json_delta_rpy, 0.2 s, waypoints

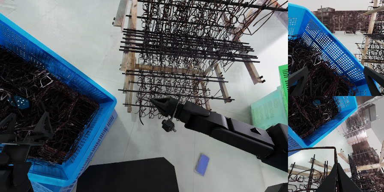R 387 -127 738, 56 81 -18, 45 -12 88, 2. L 361 297 733, 100 -4 2, -4 -100 1, 99. Camera 197 -37 1137, 46 -12 -88, -11 -99 8

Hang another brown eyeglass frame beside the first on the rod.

{"right": {"position": {"x": 11.8, "y": -41.2, "z": -4.6}, "rotation": {"roll": -1.7, "pitch": -5.5, "yaw": 0.9}, "grip": 0.00}, "left": {"position": {"x": 0.1, "y": 0.2, "z": 0.2}, "rotation": {"roll": 0.0, "pitch": -0.1, "yaw": 0.0}}}
